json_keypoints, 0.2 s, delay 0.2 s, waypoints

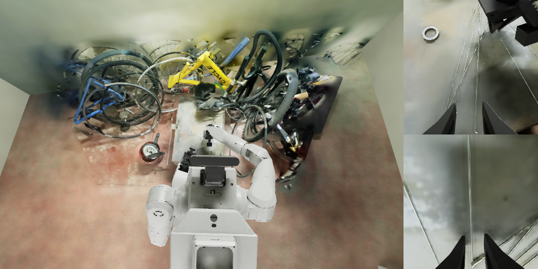R 516 -16 13, 0 0 -100, 0 100 0, 19. L 354 112 128, 66 -25 -71, -35 -94 0, 27. Camera 32 43 1557, 31 0 -95, 2 -100 0
{"right": {"points": [515.9, -15.8, 132.7, 515.8, -34.9, 12.7, 515.8, 3.8, 12.7]}, "left": {"points": [274.4, 141.2, 213.4, 345.5, 89.8, 128.2, 361.8, 133.7, 128.2]}}

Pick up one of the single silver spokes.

{"right": {"points": [516.4, -15.0, 132.6, 516.0, -31.7, 12.6, 516.2, 2.0, 12.6]}, "left": {"points": [273.3, 140.2, 212.7, 344.2, 88.9, 127.3, 360.3, 132.8, 127.2]}}
